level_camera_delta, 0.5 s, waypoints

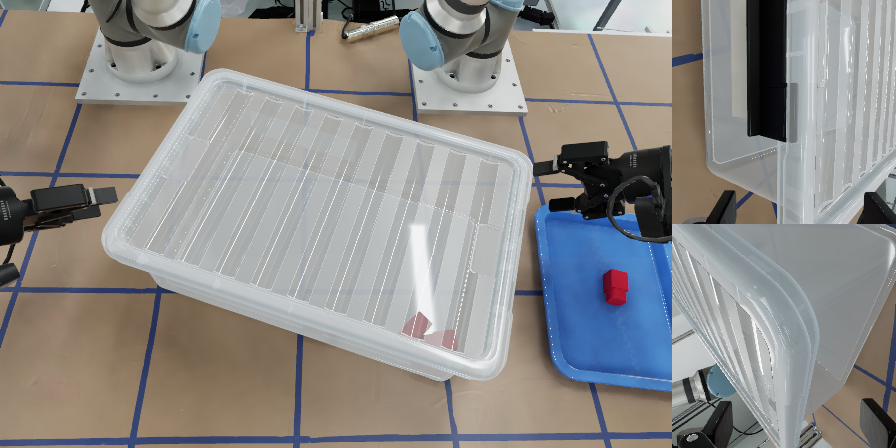R -297 617 381, 76 44 47, -58 79 20, 87. L 359 615 429, -75 62 24, -59 -79 19, 87. Camera 805, 5 87 50, 100 -6 0

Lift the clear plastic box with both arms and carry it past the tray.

R487490505500500500501 L514491497500500500501
